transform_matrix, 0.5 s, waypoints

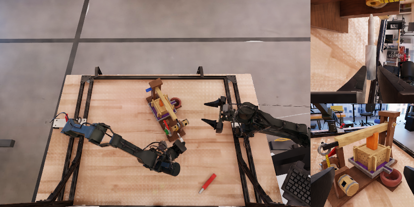R 60 -231 181, 25 95 -21, 97 -25 0, 78. L -78 -123 79, 63 -68 -38, 19 -33 92, 11. Camera -298 5 1043, 43 1 -90, 1 -100 -1
right matrix: 0.057 0.968 0.245 0.060 0.202 -0.252 0.947 -0.231 0.978 -0.005 -0.209 0.181; gripper: 0.078
left matrix: 0.748 0.191 0.635 -0.078 0.658 -0.333 -0.675 -0.123 0.082 0.923 -0.375 0.079; gripper: 0.011

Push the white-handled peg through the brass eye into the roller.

right matrix: 0.057 0.968 0.243 0.060 0.201 -0.250 0.947 -0.231 0.978 -0.005 -0.209 0.181; gripper: 0.079
left matrix: 0.748 0.166 0.643 -0.069 0.661 -0.281 -0.696 -0.120 0.065 0.945 -0.320 0.078; gripper: 0.000
